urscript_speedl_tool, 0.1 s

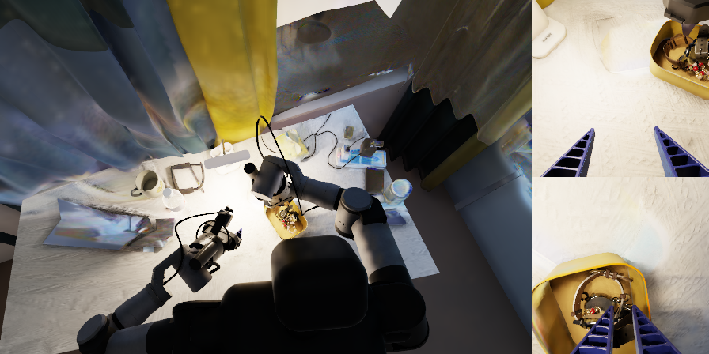R 57 1238 377, 18 98 8, 90 -20 38, 20. L -128 1189 283, 35 71 62, 87 0 -50, 60. Camera 1308, -1 93 36, 100 1 0

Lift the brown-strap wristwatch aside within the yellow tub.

speedl(in_tool([0.000, 0.000, 0.000, 0.00, 0.00, 0.00]), a=5) # right
rq_move(209) # right
speedl(in_tool([0.000, 0.000, 0.000, 0.00, 0.00, 0.00]), a=5) # left
rq_move(106) # left
